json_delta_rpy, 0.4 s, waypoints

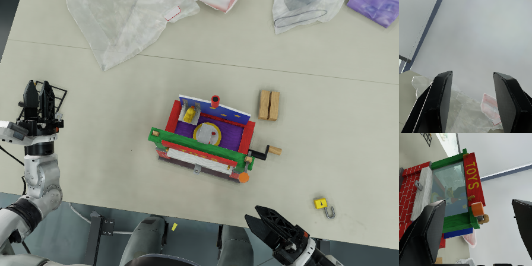R 166 -111 208, 50 87 -2, 24 -12 96, 59. L 332 331 209, 92 14 36, -3 -90 43, 35. Camera 141 -16 837, 24 4 -97, 17 -98 0

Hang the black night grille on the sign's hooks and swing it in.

{"right": {"position": {"x": 0.1, "y": -0.1, "z": 0.0}}, "left": {"position": {"x": -1.9, "y": 46.7, "z": -38.0}, "rotation": {"roll": -19.7, "pitch": 16.7, "yaw": 6.0}, "grip": 0.42}}
